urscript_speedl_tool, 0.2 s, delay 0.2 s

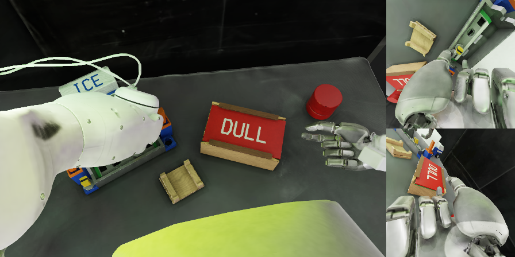R 269 651 312, -96 4 26, -2 -100 8, 26, tips -47 -76 198, -44 -110 197, -25 -78 96, -5 -80 91, 14 -87 81. L -147 680 307, -24 94 -25, -36 15 92, 31, tips -48 75 196, -46 113 196, -26 76 99, -5 79 94, 13 84 83. Camera 784, 0 90 44, 100 0 0

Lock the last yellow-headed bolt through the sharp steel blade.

speedl(in_tool([0.000, 0.000, 0.000, 0.00, 0.00, 0.00]), a=5) # right
rq_move(182) # right
set_thumb([0.000, 0.000, 0.000]) # right
set_index([0.000, 0.000, 0.000]) # right
set_middle([0.000, 0.000, 0.000]) # right
set_ring([0.000, 0.000, 0.000]) # right
set_little([0.000, 0.000, 0.000]) # right
speedl(in_tool([0.019, -0.008, -0.008, -0.48, 0.00, 0.51]), a=5) # left
rq_move(165) # left
set_thumb([0.000, 0.000, 0.000]) # left
set_index([0.000, 0.000, 0.000]) # left
set_middle([0.000, 0.000, 0.000]) # left
set_ring([0.000, 0.000, 0.000]) # left
set_little([0.000, 0.000, 0.000]) # left
